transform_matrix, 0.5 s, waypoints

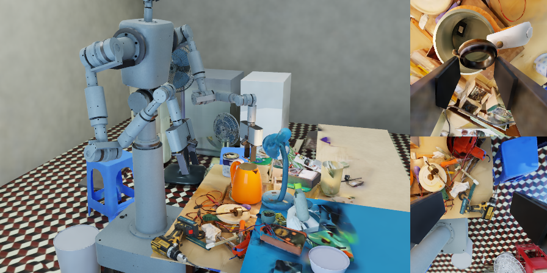R 383 -407 393, 25 2 -97, -2 -100 -3, 88. L 504 96 246, 0 1 -100, -74 68 1, 45. Camera 913 -1675 1017, -32 88 -34, 94 34 0
right matrix: 0.967 -0.019 0.253 0.383 -0.025 -0.999 0.020 -0.407 0.253 -0.025 -0.967 0.393; gripper: 0.088
left matrix: -0.677 -0.736 -0.001 0.504 -0.736 0.677 0.008 0.096 -0.005 0.006 -1.000 0.246; gripper: 0.045

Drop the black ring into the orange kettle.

right matrix: 0.967 -0.020 0.253 0.384 -0.026 -0.999 0.020 -0.409 0.253 -0.026 -0.967 0.394
left matrix: -0.677 -0.736 -0.001 0.510 -0.736 0.677 0.012 0.087 -0.009 0.009 -1.000 0.250; gripper: 0.038
